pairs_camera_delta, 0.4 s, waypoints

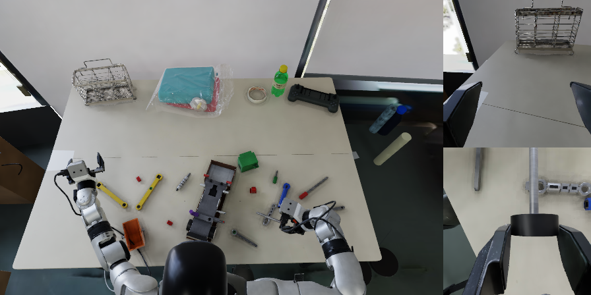R 207 247 912, -47 33 82, 42 -73 54, 39. L -464 37 958, -31 -78 55, 95 -25 19, 83. Camera 995, 1 -48 -88

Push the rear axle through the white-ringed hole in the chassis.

R: position x=-113 y=-30 z=+66 rotation rx=-12.1 ry=-11.8 rz=+0.5 grip=-39
